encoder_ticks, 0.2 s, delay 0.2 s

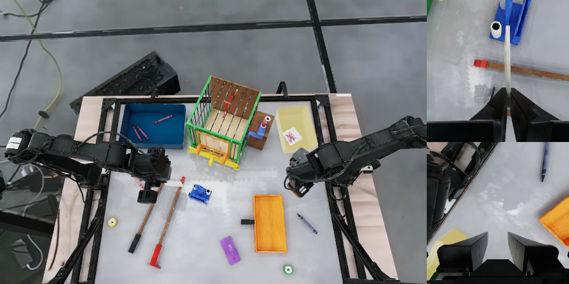R joints 17 61 49 -80 7 66, -18 -322 122, 12 -5 -99, -64 76 -11, 30. L joints -5 71 52 -47 0 0, -29 179 126, -4 -41 -91, -99 10 0, 2. Camera -277 -1 1026, 40 1 -92, -1 -100 -1
2244,2740,2604,1135,2127,2800,30,1985,2853,2641,1508,2051,2048,2

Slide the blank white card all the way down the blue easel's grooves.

2395,2843,2513,1354,1972,2940,30,1980,3083,2804,1573,2121,2213,0
